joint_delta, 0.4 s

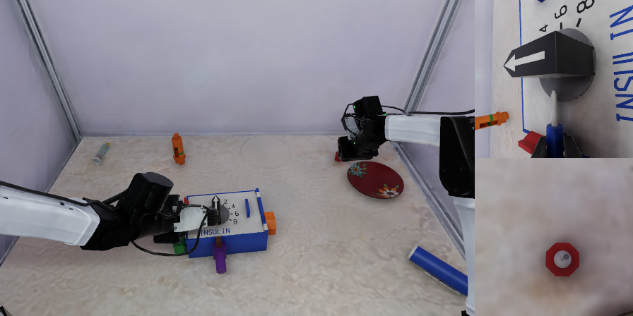R joints 7 130 100 -25 2 1, 567 -325 59, 57 4 -82, 10 -99 2, 41. L joints -46 91 40 11 -11 57, 310 127 91, 66 -42 -63, -71 -5 -70, 12. Camera -169 10 665, 77 0 -64, 0 -100 0

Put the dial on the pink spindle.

R489520530510480478500 L500500500500500500494
